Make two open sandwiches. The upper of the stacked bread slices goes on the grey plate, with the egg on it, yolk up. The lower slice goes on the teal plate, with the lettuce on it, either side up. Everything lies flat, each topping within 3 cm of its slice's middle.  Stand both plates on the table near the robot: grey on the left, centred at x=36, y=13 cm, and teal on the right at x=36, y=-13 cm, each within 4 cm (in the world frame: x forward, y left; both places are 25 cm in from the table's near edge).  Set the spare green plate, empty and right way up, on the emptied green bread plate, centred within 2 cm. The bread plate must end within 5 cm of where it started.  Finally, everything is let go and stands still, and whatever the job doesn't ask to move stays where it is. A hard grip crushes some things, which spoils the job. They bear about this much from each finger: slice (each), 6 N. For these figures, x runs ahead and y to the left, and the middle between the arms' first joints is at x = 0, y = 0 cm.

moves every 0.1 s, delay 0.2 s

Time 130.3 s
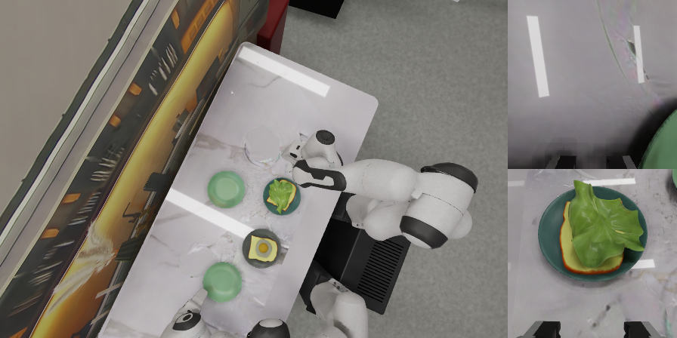C584 R547815283483594470413500550040e610677248 L436840140525591533550458576015e511714138

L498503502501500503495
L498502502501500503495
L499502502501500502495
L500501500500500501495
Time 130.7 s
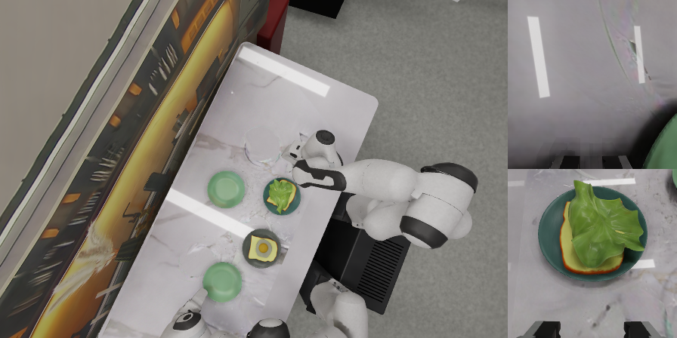C584 R547815283483594470413500550040e610677248 L436841140524591533551459576005e511714138

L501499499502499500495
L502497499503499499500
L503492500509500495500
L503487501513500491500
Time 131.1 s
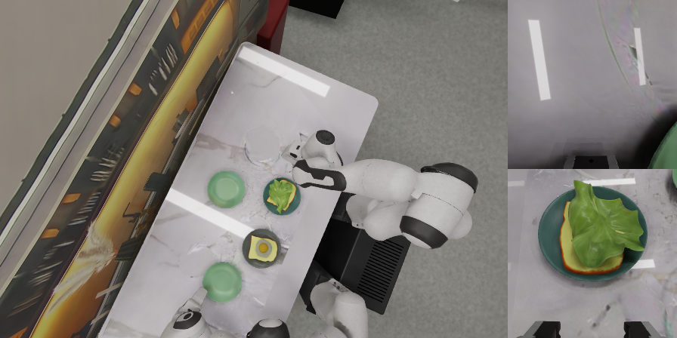C584 R547815283483594470413500550040e610677248 L435841140523591534551459576000e511714137

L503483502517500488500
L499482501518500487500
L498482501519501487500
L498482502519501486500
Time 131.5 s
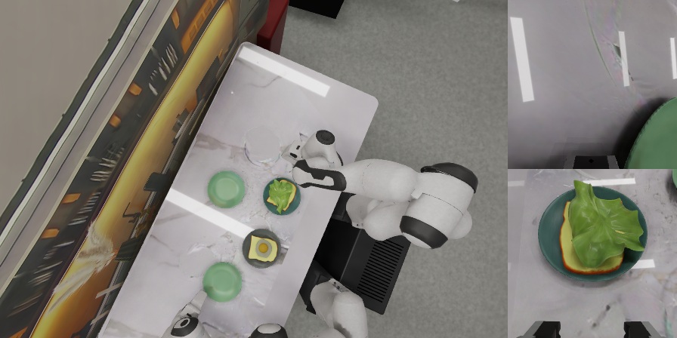C584 R547815283483594470413500550040e610677248 L437837141532582548545442568000e510716132

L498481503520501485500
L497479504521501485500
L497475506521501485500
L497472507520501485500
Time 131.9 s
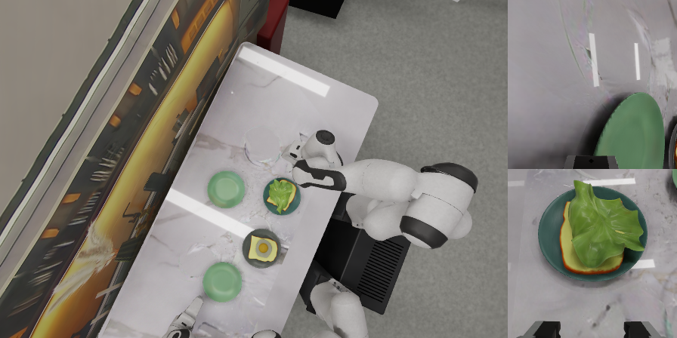C584 R547815283483594470413500550040e610677248 L438832142540568561538427557000e509720126

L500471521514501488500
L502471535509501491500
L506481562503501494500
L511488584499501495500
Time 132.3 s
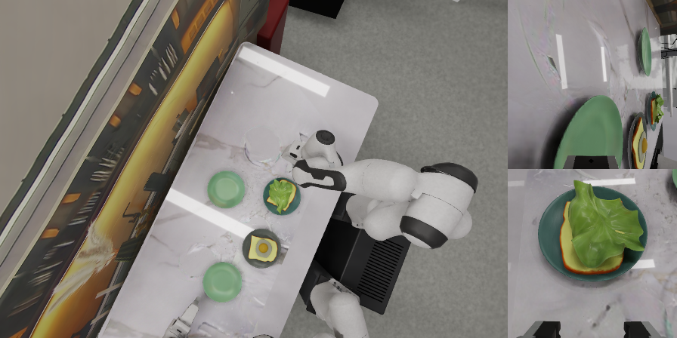C584 R547815283483594470413500550040e610677248 L438825146545552572531415542000e507724123

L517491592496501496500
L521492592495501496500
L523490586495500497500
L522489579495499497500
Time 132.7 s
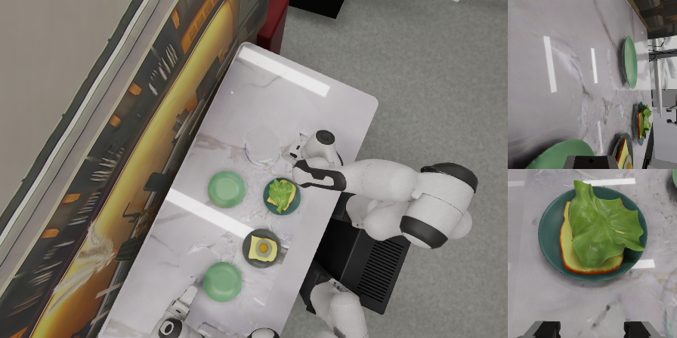C584 R547815283483594470413500550040e610677248 L439823175547549573531413539000e507721131

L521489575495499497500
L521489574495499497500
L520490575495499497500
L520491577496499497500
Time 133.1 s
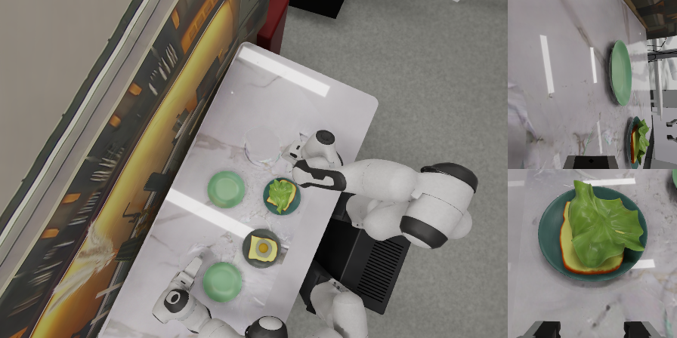C584 R547815283483594470413500550040e610677248 L443822197547550573531413539000e508719140

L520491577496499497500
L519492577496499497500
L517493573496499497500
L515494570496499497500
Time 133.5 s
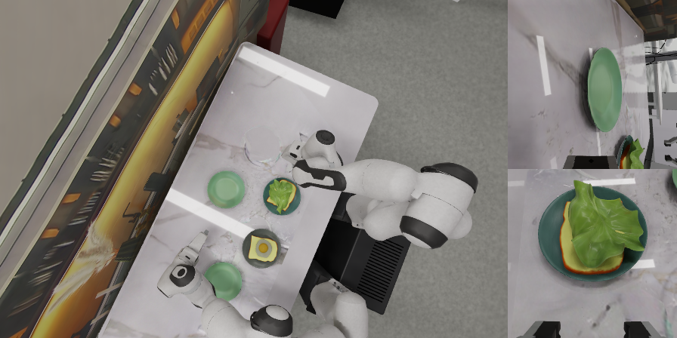C584 R547815283483594470413500550040e610677248 L447820221547550573531413540000e509718149

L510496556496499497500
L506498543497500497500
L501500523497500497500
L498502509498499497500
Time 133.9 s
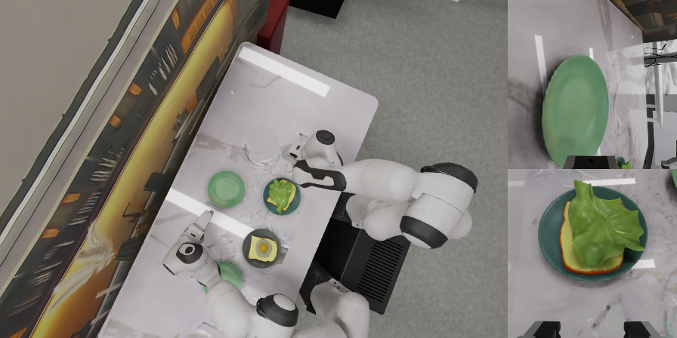C584 R547815283483594470413500550040e610677248 L452818241548551572531414541000e510718156

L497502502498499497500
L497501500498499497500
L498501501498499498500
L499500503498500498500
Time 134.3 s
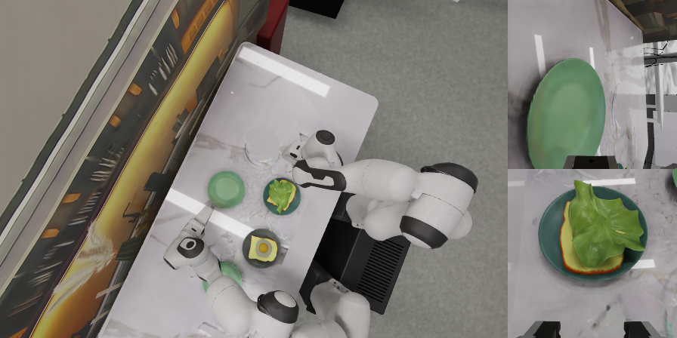C584 R547815283483594470413500550040e610677248 L452818241547551572530414541000e510719157

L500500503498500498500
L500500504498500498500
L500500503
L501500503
